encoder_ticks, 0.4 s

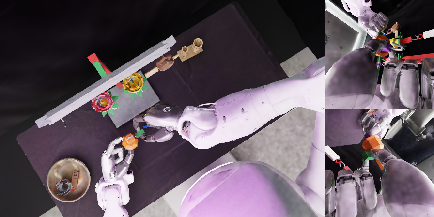R joints 128 -26 -39 118 -26 -38 -20, 403 94 288, -2 74 -67, -99 9 12, 10, tips -45 -84 191, -44 -103 193, -27 -77 97, -7 -80 91, 11 -88 81. L joints 6 -48 66 101 -54 2 30, 397 150 239, 10 -98 19, 99 7 -14, 12, tips -45 84 190, -45 105 190, -27 77 97, -6 80 92, 12 87 83. Camera 379 24 1045, 6 -5 -100, -58 -81 0
3503,1748,1610,3385,1749,1617,1825,10,-45,-84,191,-44,-103,193,-27,-77,97,-7,-80,91,11,-88,81,2112,1497,2803,3201,1429,2065,2384,12,-45,84,190,-45,105,190,-27,77,97,-6,80,92,12,87,83

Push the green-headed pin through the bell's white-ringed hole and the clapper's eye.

3517,1769,1603,3380,1776,1610,1835,0,-45,-84,191,-44,-103,193,-27,-77,97,-7,-80,91,11,-88,81,2112,1497,2803,3201,1429,2065,2384,0,-45,84,190,-45,105,190,-27,77,97,-6,80,92,12,87,83
